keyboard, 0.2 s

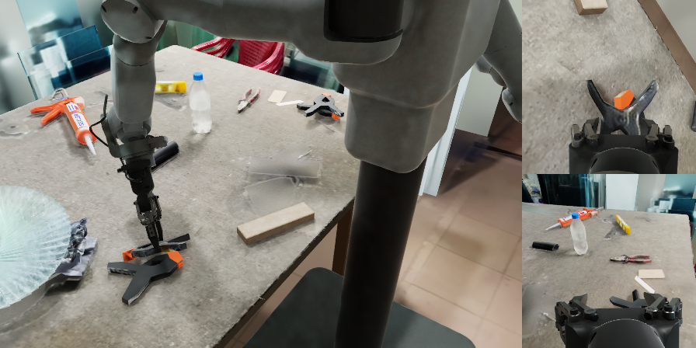R 288 546 1364, -79 58 19, 25 2 97, 89. L -226 737 771, 26 80 -55, 8 -58 -81, 68. Camera 772, 0 58 82, 100 0 0

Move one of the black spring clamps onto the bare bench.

L> r13 s1 x16
